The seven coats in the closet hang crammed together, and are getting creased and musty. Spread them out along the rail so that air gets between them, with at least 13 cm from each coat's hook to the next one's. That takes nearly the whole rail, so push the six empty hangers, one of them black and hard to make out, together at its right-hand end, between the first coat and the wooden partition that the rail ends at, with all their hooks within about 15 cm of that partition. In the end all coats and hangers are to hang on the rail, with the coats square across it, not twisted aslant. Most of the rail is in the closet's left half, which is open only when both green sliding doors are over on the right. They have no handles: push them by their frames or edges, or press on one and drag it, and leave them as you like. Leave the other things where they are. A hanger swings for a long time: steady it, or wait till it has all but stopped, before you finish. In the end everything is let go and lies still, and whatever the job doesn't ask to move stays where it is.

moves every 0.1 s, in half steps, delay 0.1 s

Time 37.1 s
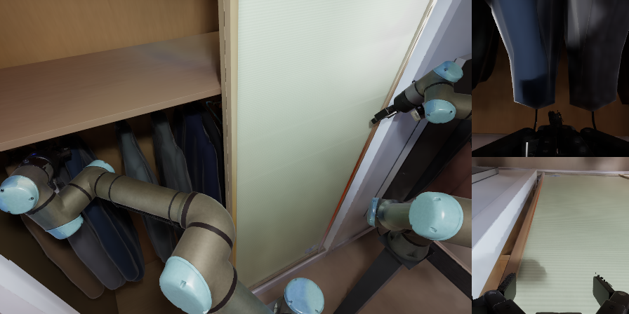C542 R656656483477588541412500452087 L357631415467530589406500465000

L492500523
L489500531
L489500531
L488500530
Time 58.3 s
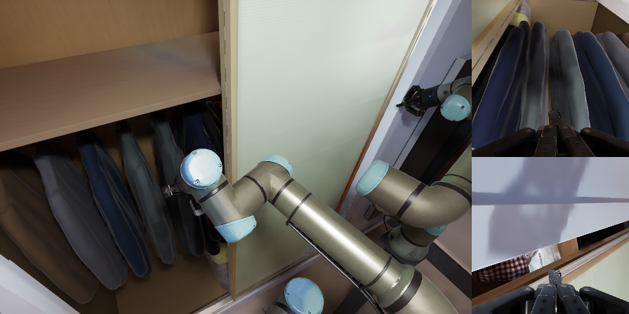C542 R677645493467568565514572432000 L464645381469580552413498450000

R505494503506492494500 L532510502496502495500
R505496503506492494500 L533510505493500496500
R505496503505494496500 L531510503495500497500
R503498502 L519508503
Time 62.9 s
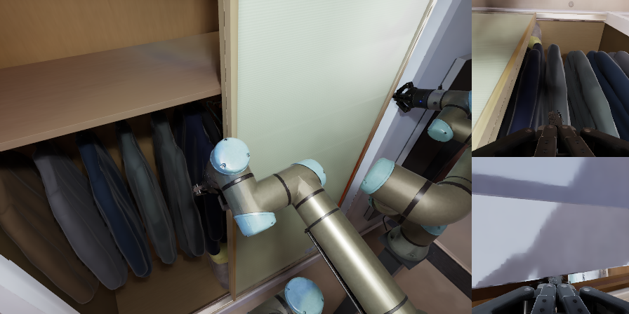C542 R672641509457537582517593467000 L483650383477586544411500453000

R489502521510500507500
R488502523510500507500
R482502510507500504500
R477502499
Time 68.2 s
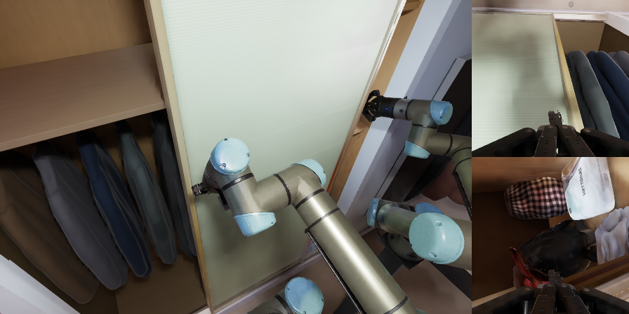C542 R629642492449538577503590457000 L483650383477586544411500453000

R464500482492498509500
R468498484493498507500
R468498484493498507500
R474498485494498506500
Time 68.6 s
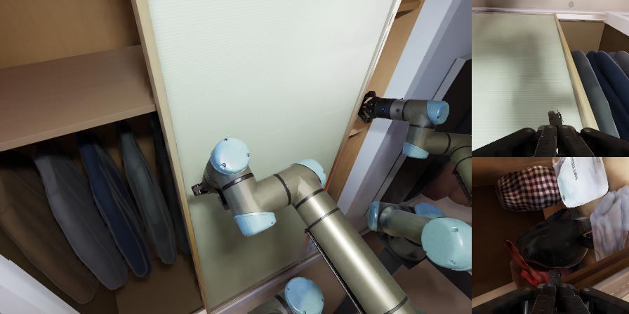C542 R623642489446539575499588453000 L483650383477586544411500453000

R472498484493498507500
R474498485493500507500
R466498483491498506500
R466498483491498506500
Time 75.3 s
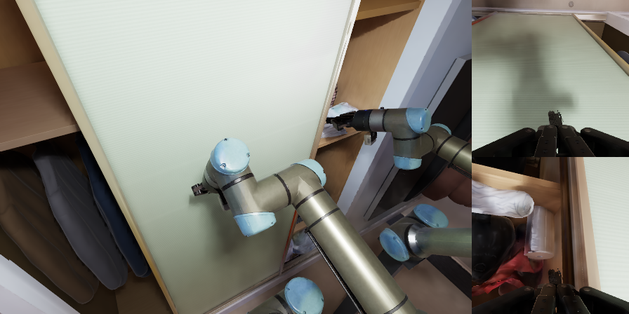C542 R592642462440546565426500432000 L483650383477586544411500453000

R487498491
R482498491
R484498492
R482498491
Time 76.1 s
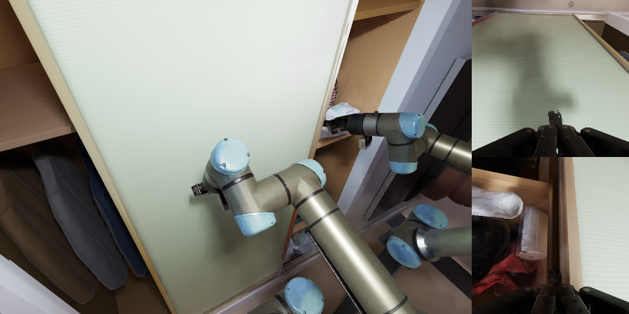C542 R586643458442546567425500434000 L483650383477586544411500453000

R468498484
R468498484
R469498485
R470498483
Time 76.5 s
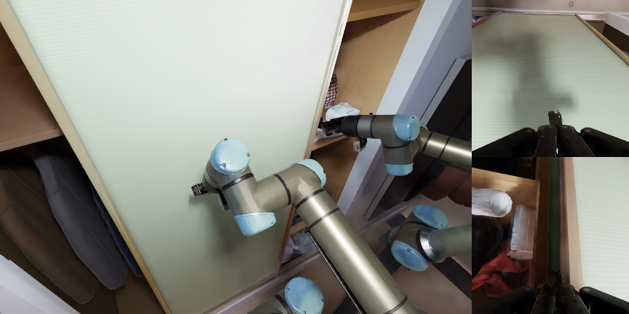C542 R581643456442546567425501434000 L483650383477586544411500453000

R475498486
R475498486
R475498486
R469498482
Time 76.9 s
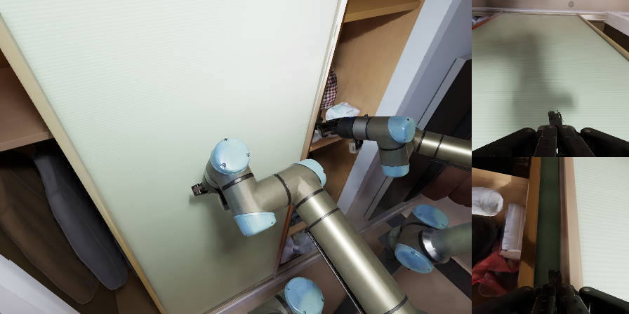C542 R576643453442546567425501434000 L483650383477586544411500453000

R469498482
R469498482
R472498484
R472498484
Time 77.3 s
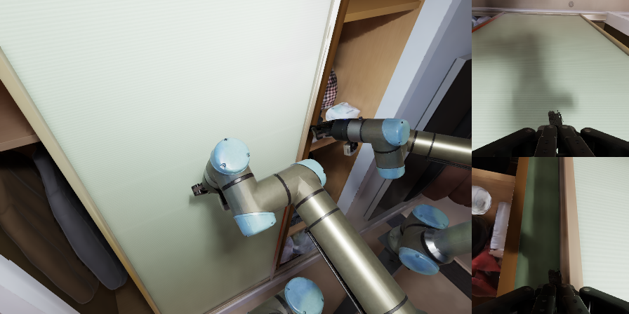C542 R571643451442546567425501434000 L483650383477586544411500453000

R470498483
R469498482
R469498482
R469498482
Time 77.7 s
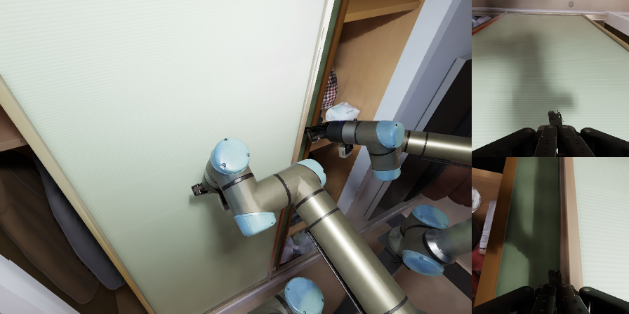C542 R566643448442546567425501434000 L483650383477586544411500453000

R472498484
R472498484
R472498484
R469498482
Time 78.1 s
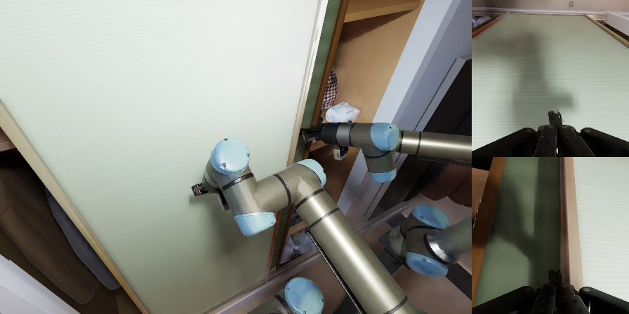C542 R561643445442546567425501434000 L483650383477586544411500453000

R469498482
R469498482
R470498483
R470498483
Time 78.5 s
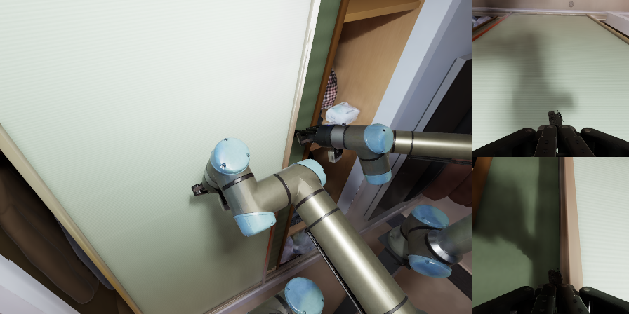C542 R556643442442546567425501434000 L483650383477586544411500453000

R470498483
R469498482
R470498483
R469498482
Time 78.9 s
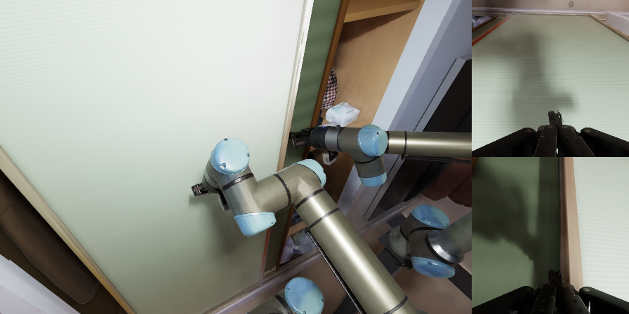C542 R550642440442546567425501434000 L483650383477586544411500453000

R470500483
R470500483
R472500484
R469498482
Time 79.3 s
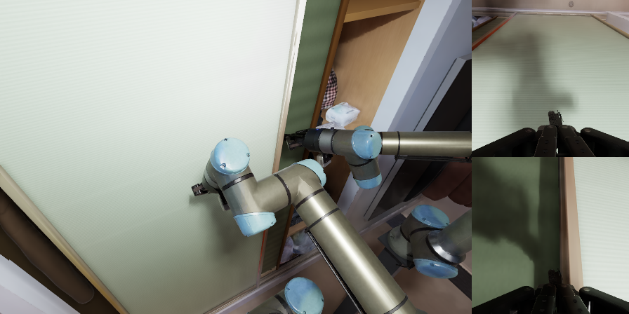C542 R545642437442546567425501434000 L483650383477586544411500453000

R469498482
R469500482
R472500484
R472500484
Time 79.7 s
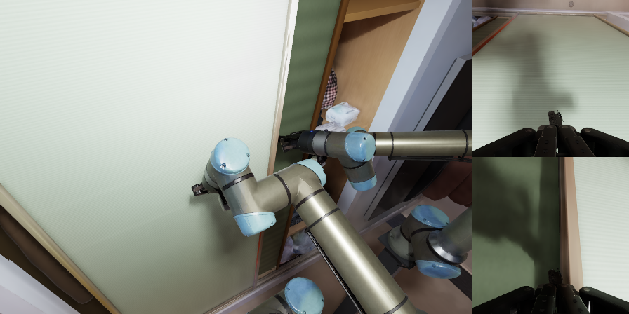C542 R540642434442546567425501434000 L483650383477586544411500453000

R470500483
R469500482
R469500482
R469500482
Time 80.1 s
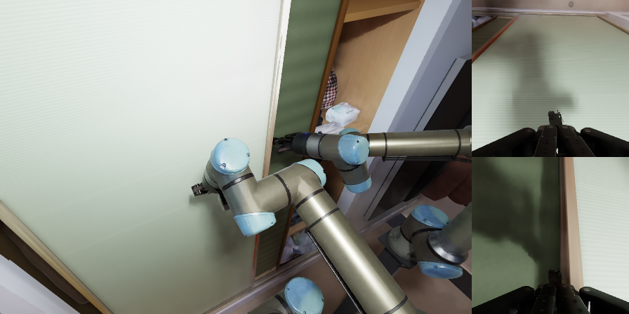C542 R535642432442546567425501434000 L483650383477586544411500453000

R470500483
R470500483
R472500484
R469500482
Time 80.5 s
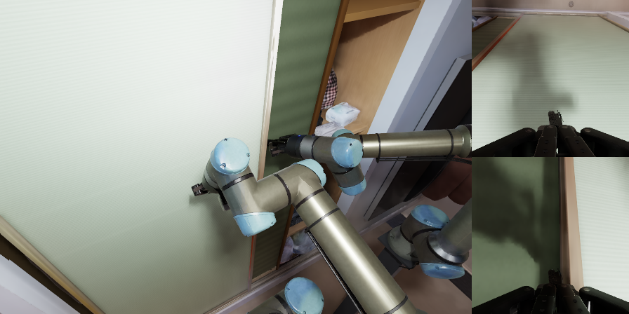C542 R530642429442546567425501434000 L483650383477586544411500453000

R471500482
R470500480
R473500483
R470500483
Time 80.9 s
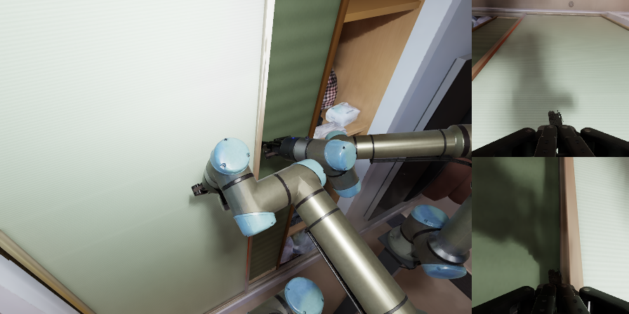C542 R525642426442546567425501434000 L483650383477586544411500453000

R472500484
R470500483
R482500488
R485500490
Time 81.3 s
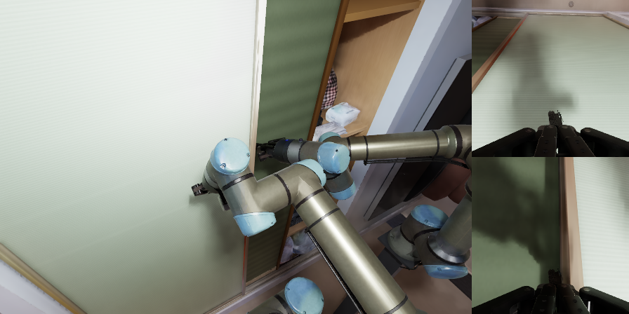C542 R520642424442546567425501434000 L483650383477586544411500453000

R487500491
R488500492
R493502493
R506492502
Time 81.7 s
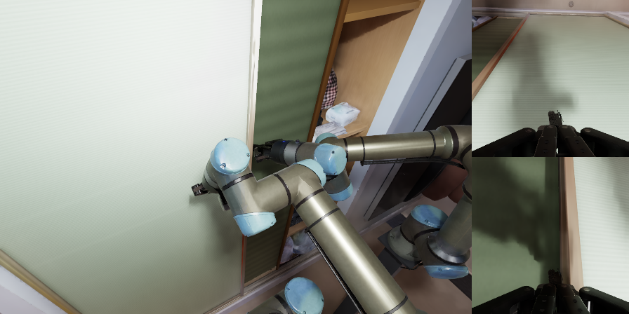C542 R518642423442546567425501434000 L483650383477586544411500453000

R513484506
R520476510
R521476511
R521474511
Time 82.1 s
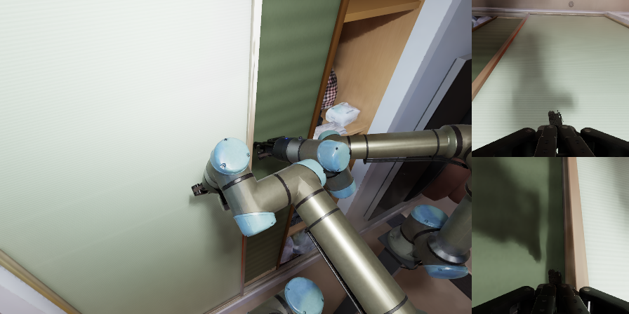C542 R520640424441546567425500434000 L483650383477586544411500453000

R521474511
R516482508
R509490504
hold
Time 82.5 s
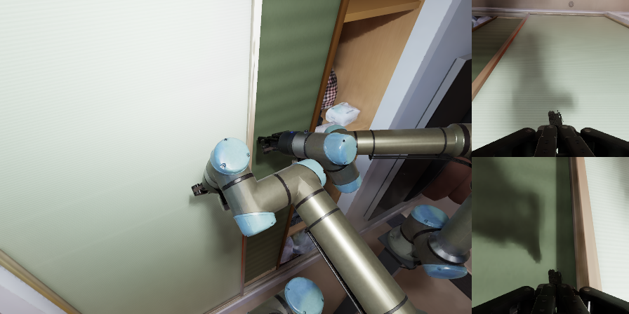C542 R523636425441546567425500434000 L483650383477586544411500453000

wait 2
R511500505
R522502510500498500500
R530502512500496500500
R530502512
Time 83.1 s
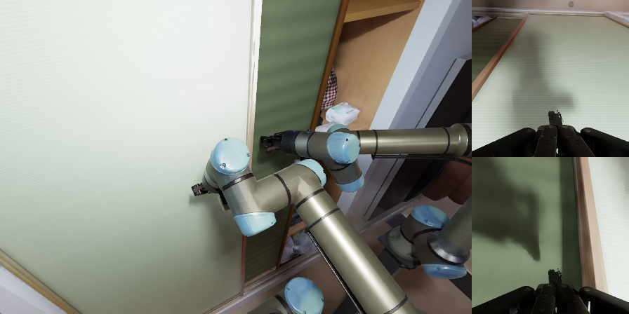C542 R526636426441546566425501433000 L483650383477586544411500453000

R530500512500496500500
R529500514500496500500
R530500512500494500500
R530502512
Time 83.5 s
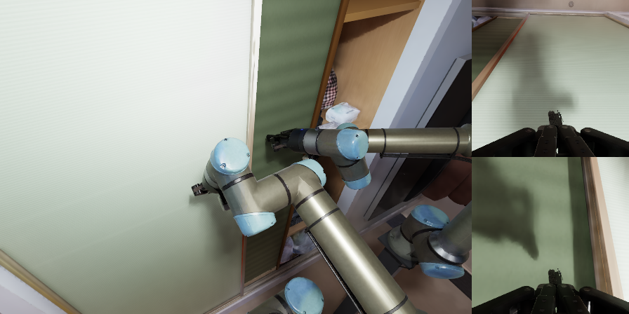C542 R531636429439546565427501431000 L483650383477586544411500453000

R521502509
R520500510501498503500
R521500511501496503500
R529502514
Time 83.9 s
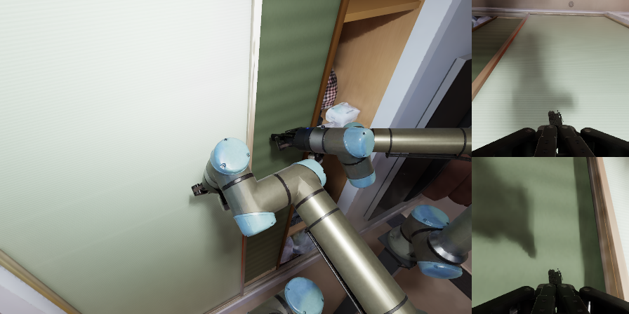C542 R536637430438546564429500430000 L483650383477586544411500453000

R529502514500496500500
R529502514
R529500514500494500500
R529502514
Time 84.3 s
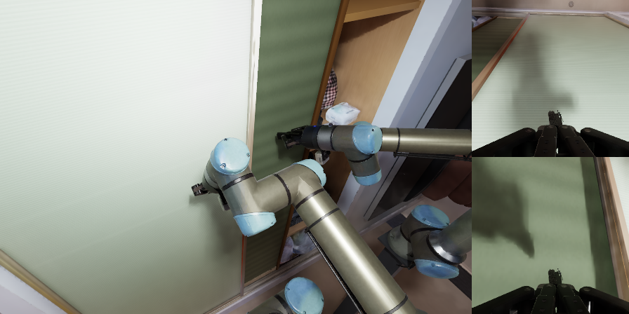C542 R541637433436546562430500428000 L483650383477586544411500453000

R528500516500496500500
R520500510
R520500510500496500500
R524504511
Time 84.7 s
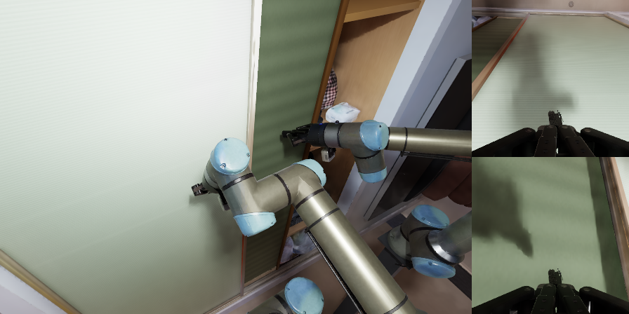C542 R545638435435546560432500427000 L483650383477586544411500453000

R530502517500496500500
R528502516
R528500516500496500500
R529502514500496500500
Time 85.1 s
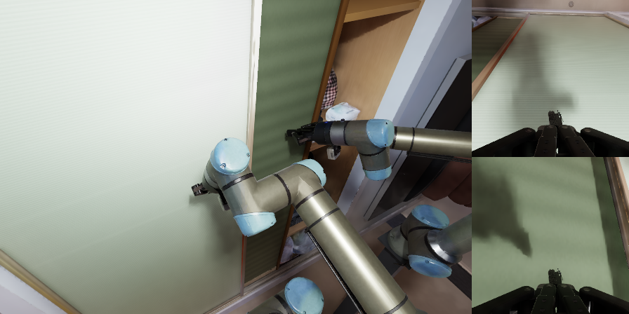C542 R550638438434546559434500425000 L483650383477586544411500453000

R529502514500494500500
R528504516
R520502510
R520502510500498500500
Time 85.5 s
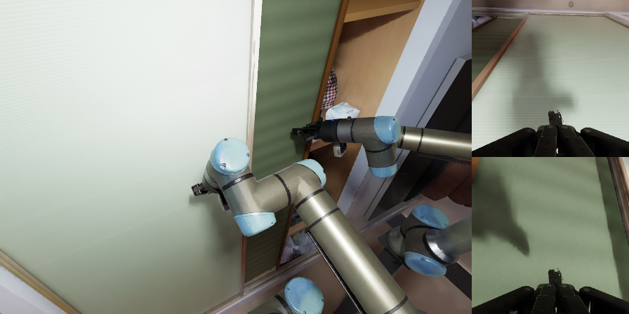C542 R556639441432546557436500423000 L483650383477586544411500453000

R521502511500496500500
R528502516
R528502516500496500500
R529502514500496500500
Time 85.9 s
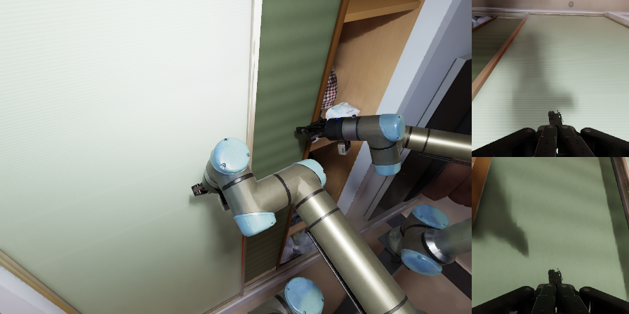C542 R560639443431546556437500422000 L483650383477586544411500453000

R531502515500494500500
R529504514
R528504516500496500500
R520502510
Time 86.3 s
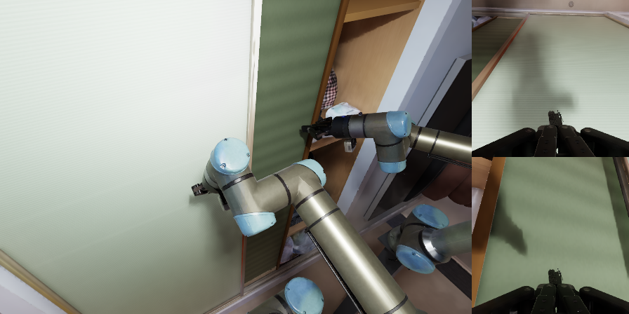C542 R565639446429546554440500420000 L483650383477586544411500453000

R520502510
R521502511500498500500
R528504516
R528502516500496500500
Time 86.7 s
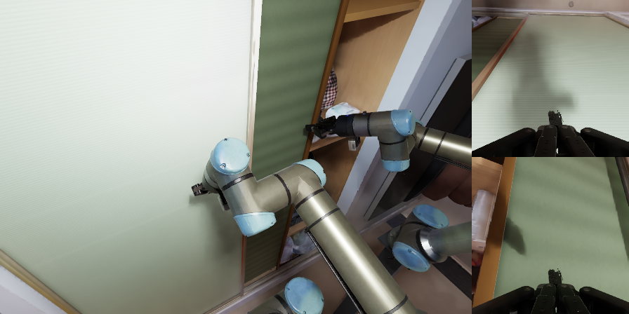C542 R569640448429546553441500420000 L483650383477586544411500453000

R528504516
R530502517
R529504514500498500500
R529502514
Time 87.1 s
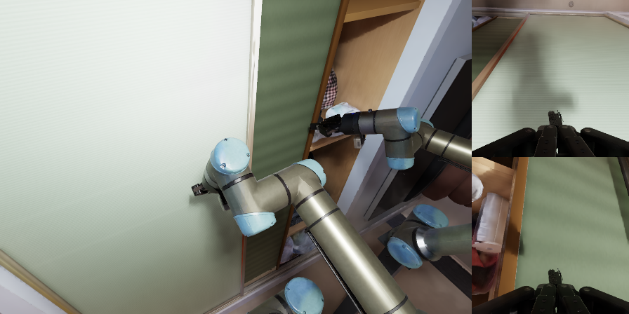C542 R575640451428546552442500419000 L483650383477586544411500453000

R520502510
R521502511500498500500
R523504512
R528504516500496500500
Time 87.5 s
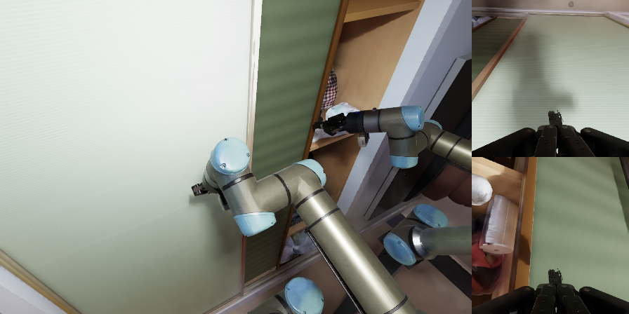C542 R579641453427546551443500418000 L483650383477586544411500453000

R526504515
R528502516500496500500
R529502514
R531502515500496500500
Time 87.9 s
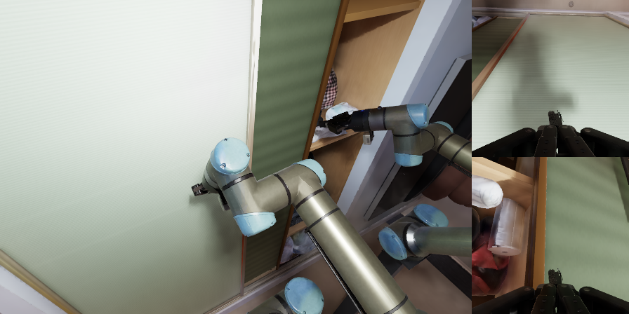C542 R584641455426546549445500417000 L483650383477586544411500453000

R523504512
R524502515
R524504515
R529502518500498500500
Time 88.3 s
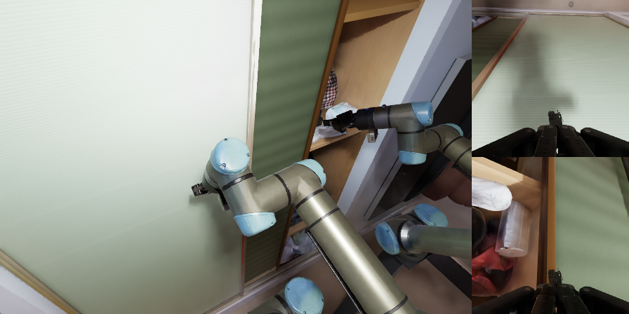C542 R589642458425546548446500416000 L483650383477586544411500453000

R527502517
R522502514
R511502519
R500502526
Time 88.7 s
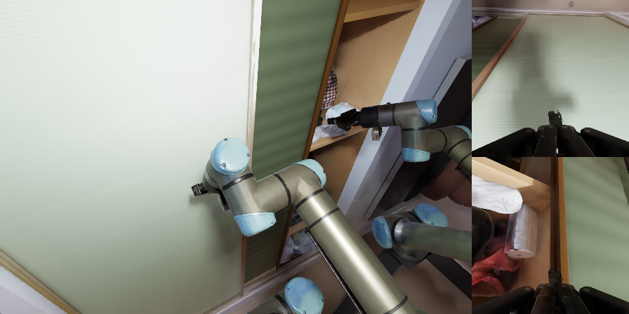C542 R593642461425546547447500415000 L483650383477586544411500453000

R495500533
R496498521
R489498517
R482498517
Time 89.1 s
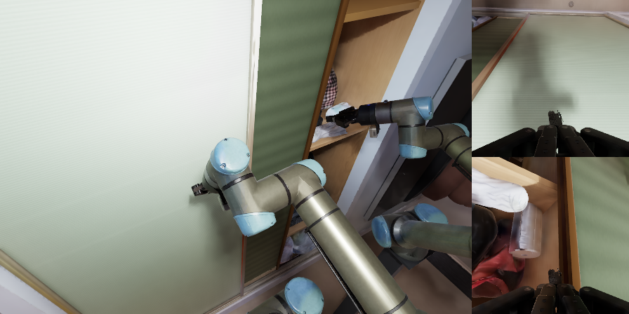C542 R593642465425546547447500415000 L483650383477586544411500453000

R476498523
R480498520
R478498512
R473498504
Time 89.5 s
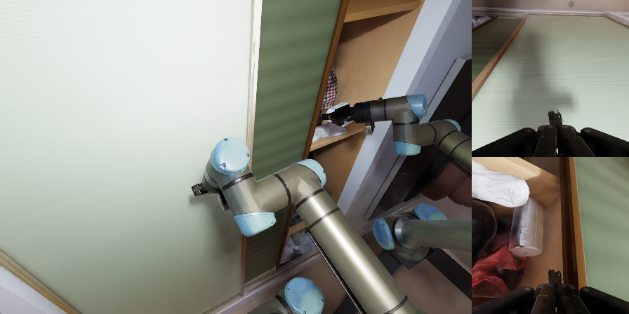C542 R589642469425546547447500415000 L483650383477586544411500453000

R476498496
R480500494
R482498491
R476500489
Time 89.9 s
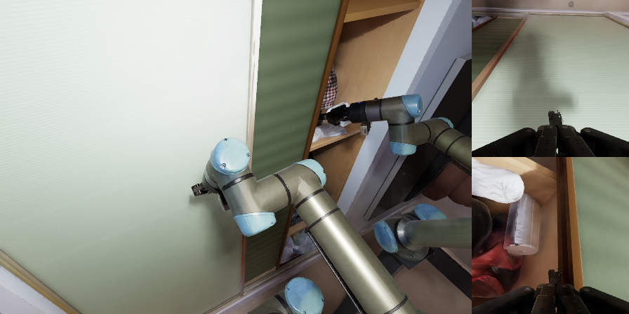C542 R585642468425546547447500415000 L483650383477586544411500453000

R473498487
R469498485
R469498482
R470498483
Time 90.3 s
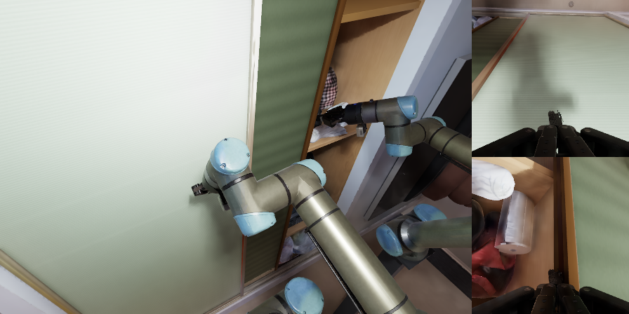C542 R581642466425546547446500416000 L483650383477586544411500453000

R470498483
R469498485
R468498484
R468498484
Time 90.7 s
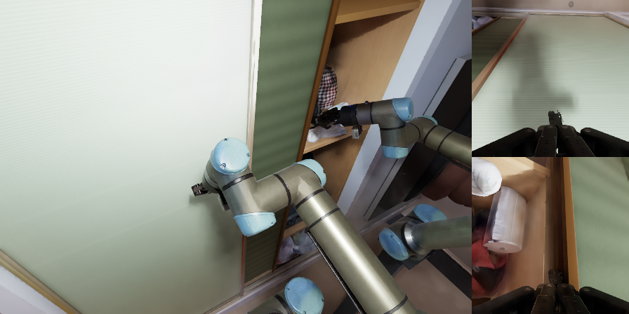C542 R575642463425546547447500416000 L483650383477586544411500453000

R472498484
R472498484
R472498484
R468498484
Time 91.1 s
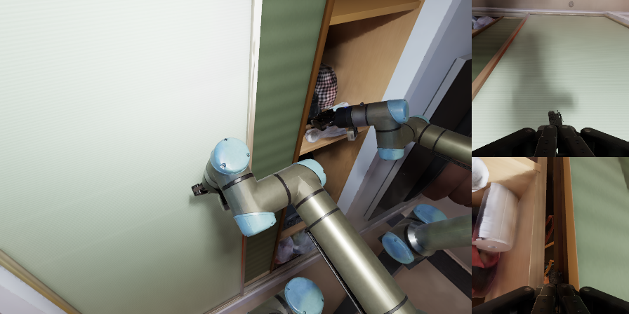C542 R571642461425546548446500416000 L483650383477586544411500453000

R468498484
R468498484
R472498484
R472498484
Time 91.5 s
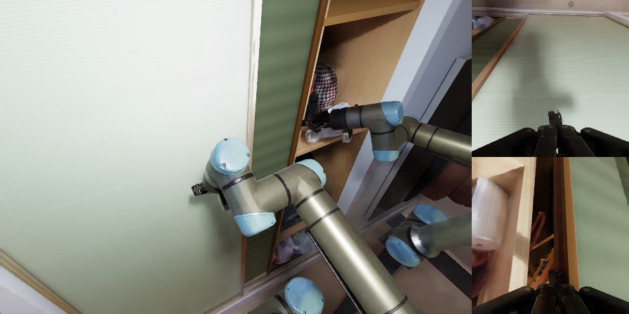C542 R565642458425546547447500415000 L483650383477586544411500453000

R470498483
R467498481
R469498482
R468498484
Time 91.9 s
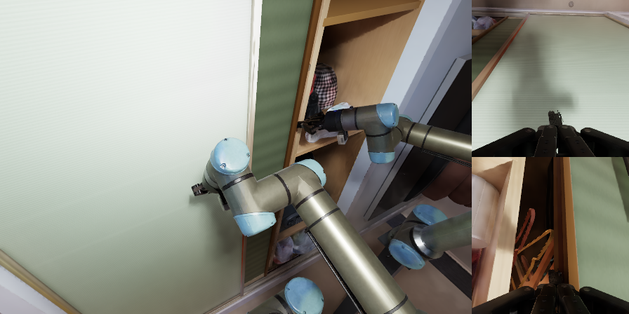C542 R560642455425546548446500416000 L483650383477586544411500453000

R472498484
R472498484
R472500484
R468500484
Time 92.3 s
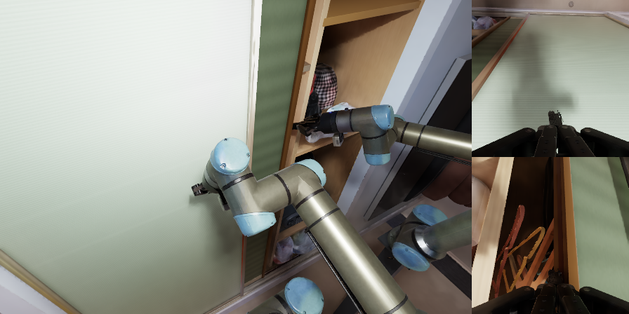C542 R555642453425546548446500416000 L483650383477586544411500453000

R468500484
R468498484
R470498483
R472498484
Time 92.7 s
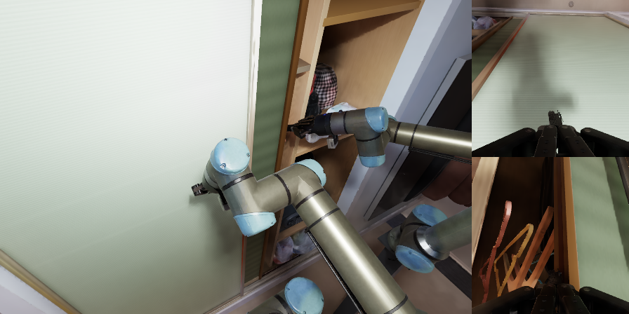C542 R550642450425546547447500415000 L483650383477586544411500453000

R472498484
R469498482
R469498482
R467498481
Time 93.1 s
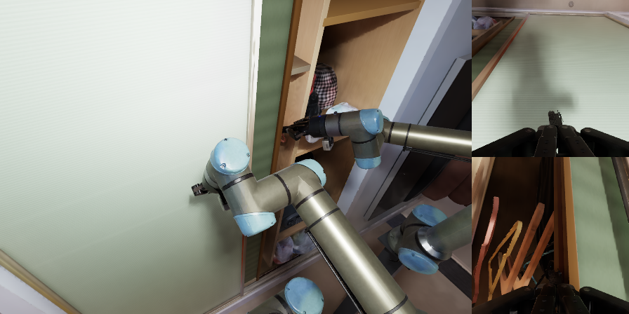C542 R545642448425546548446500416000 L483650383477586544411500453000

R470498483
R470498483
R472498484
R469498482
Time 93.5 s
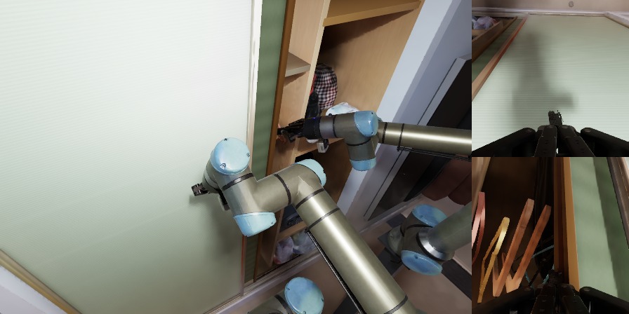C542 R540642445425546548446500416000 L483650383477586544411500453000

R469500482
R466500483
R472500484
R472498484
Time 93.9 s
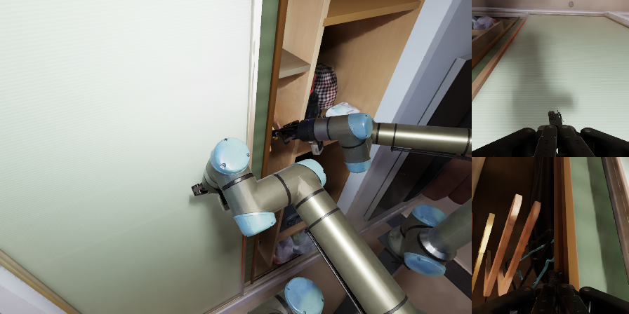C542 R535642442425546548447500415000 L483650383477586544411500453000

R472498484
R467498481
R467500481
R469500482
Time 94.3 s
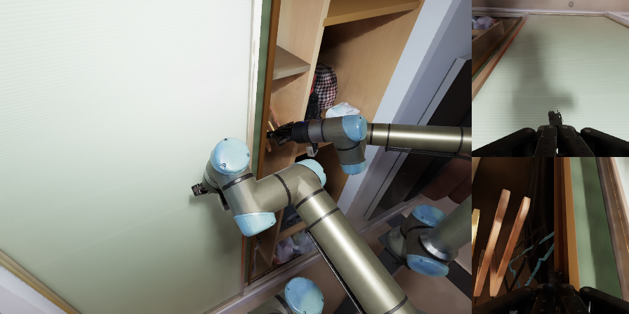C542 R530642440425546548446500416000 L483650383477586544411500453000

R470500483
R472500484
R470500483
R469500482
